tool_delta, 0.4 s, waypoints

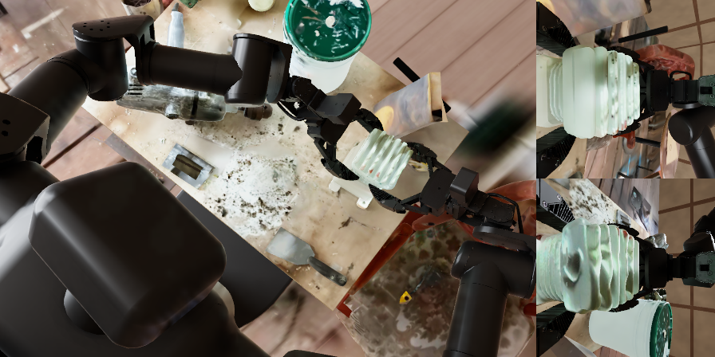R 242 850 140, -75 45 49, 55 0 84, 96. L 221 850 154, 73 48 -49, -55 0 -83, 96. Camera 1017, 0 99 13, 100 0 0

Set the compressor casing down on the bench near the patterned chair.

R502501498500500500509 L502496499501500500509
